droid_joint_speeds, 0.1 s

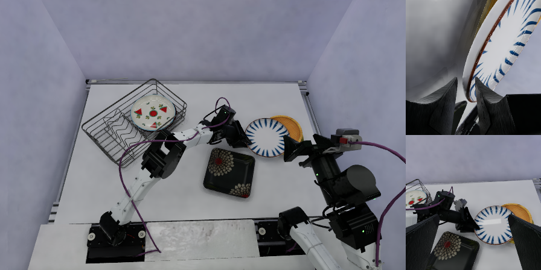R joints 17 21 56 -33 10 8, 186 -278 387, 99 12 3, 12 -98 -16, 92. L joints -46 147 113 -8 27 -69, 369 -210 33, 15 -78 -60, 14 -59 80, 23. Camera -154 27 963, 52 -4 -85, -3 -100 2

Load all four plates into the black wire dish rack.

[0.00, 0.00, 0.00, 0.00, 0.00, 0.00, 0.00, 0.00, 0.04, 0.04, -0.10, 0.01, -0.04, 0.79]
